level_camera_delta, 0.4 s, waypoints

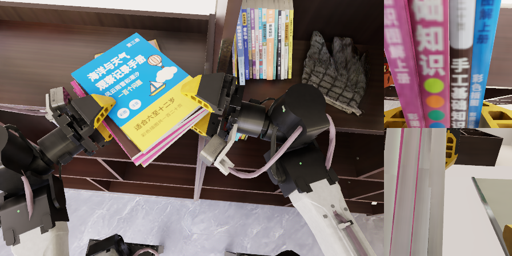R -8 373 223, -97 -5 24, 3 -100 -7, 94. L -152 400 229, 73 2 68, -2 -100 5, 37. Camera 904, 0 90 43, 100 0 0

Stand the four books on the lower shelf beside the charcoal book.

R503522505492500498501 L500496498504501501463
